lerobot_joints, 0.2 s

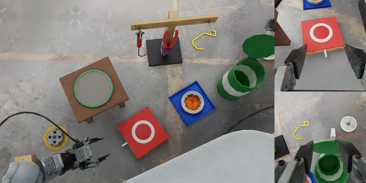R joints -122 28 85 123 129 -36 66, 323 -542 407, 37 -27 -89, -62 -79 -2, 40. L joints 84 -29 -8 -108 -9 -5 49, 204 123 222, 0 -77 -64, -100 0 0, 59. Camera 123 30 1200, 22 -10 -97, -40 -92 0
{"right_j1.pos": -122.4, "right_j2.pos": 28.2, "right_j3.pos": 84.8, "right_j4.pos": 122.7, "right_j5.pos": 129.3, "right_j6.pos": -36.4, "right_j7.pos": 65.5, "right_grip.pos": 39, "left_j1.pos": 84.2, "left_j2.pos": -29.4, "left_j3.pos": -7.6, "left_j4.pos": -108.2, "left_j5.pos": -9.2, "left_j6.pos": -4.5, "left_j7.pos": 48.7, "left_grip.pos": 58}

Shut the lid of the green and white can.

{"right_j1.pos": -127.0, "right_j2.pos": 26.7, "right_j3.pos": 88.4, "right_j4.pos": 121.4, "right_j5.pos": 130.6, "right_j6.pos": -36.0, "right_j7.pos": 64.2, "right_grip.pos": 39, "left_j1.pos": 84.2, "left_j2.pos": -29.4, "left_j3.pos": -7.6, "left_j4.pos": -108.2, "left_j5.pos": -9.2, "left_j6.pos": -4.5, "left_j7.pos": 48.7, "left_grip.pos": 59}
